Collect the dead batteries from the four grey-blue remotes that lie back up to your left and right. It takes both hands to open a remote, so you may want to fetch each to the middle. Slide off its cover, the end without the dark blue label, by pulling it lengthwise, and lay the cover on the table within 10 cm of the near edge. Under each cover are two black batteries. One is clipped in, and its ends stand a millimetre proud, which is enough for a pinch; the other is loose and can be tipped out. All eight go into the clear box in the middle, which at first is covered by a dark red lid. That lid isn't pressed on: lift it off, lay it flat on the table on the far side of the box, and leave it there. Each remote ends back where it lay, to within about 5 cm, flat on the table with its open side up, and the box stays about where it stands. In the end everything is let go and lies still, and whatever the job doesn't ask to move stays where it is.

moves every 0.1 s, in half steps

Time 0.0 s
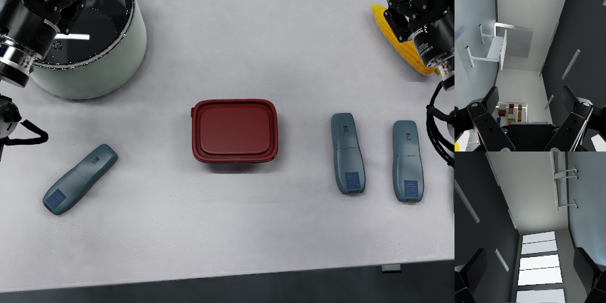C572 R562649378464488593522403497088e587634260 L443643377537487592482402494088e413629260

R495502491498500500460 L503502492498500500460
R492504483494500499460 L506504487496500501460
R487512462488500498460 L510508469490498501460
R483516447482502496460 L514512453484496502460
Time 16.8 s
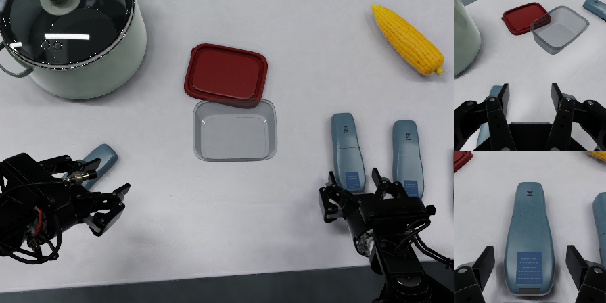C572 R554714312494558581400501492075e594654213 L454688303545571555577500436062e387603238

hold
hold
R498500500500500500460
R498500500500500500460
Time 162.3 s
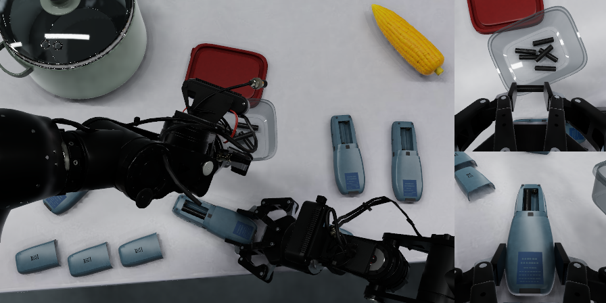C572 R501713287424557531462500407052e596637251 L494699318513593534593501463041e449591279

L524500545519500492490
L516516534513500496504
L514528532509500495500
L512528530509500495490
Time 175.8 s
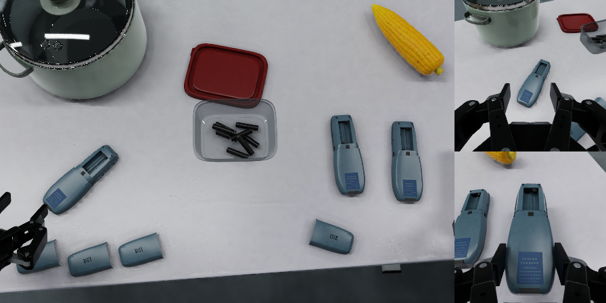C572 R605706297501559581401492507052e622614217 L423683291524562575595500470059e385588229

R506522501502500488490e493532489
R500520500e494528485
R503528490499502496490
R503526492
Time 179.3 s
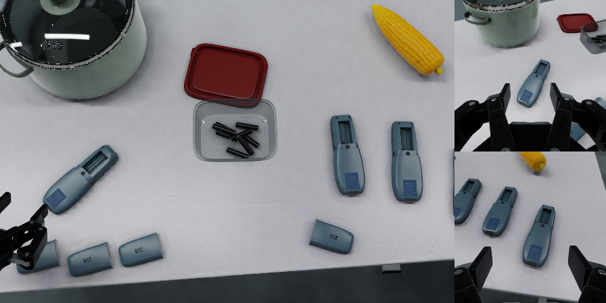C572 R605686282484562577402500479079e622587212 L423683291524562575595500470059e385588229

hold
hold
hold
hold
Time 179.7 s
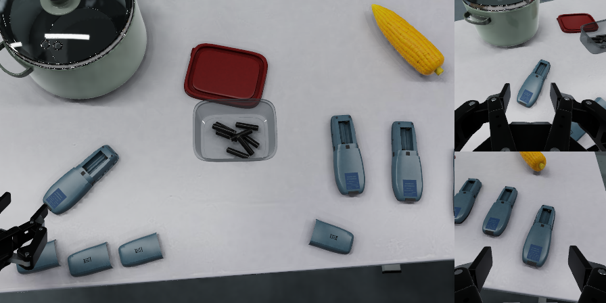C572 R605686282484562577402500479079e622587212 L423683291524562575595500470059e385588229

hold
hold
hold
hold
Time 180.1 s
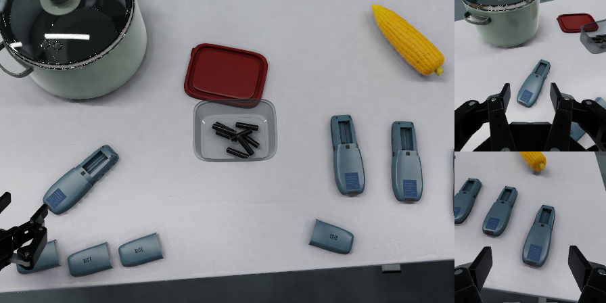C572 R605686282484562577402500479079e622587212 L423683291524562575595500470059e385588229

done
